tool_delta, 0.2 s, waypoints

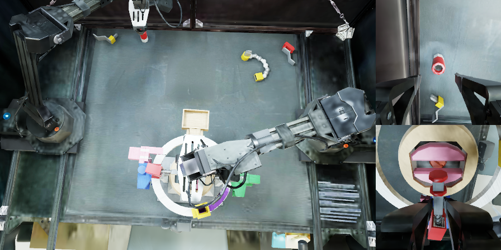R -23 760 85, -22 98 2, -6 0 -100, 13. L -175 914 635, 0 100 -1, 4 -1 -100, 50. Camera 1008, 0 96 27, 100 0 0

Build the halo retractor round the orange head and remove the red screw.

R502500508500500500487 L500499499500500501501
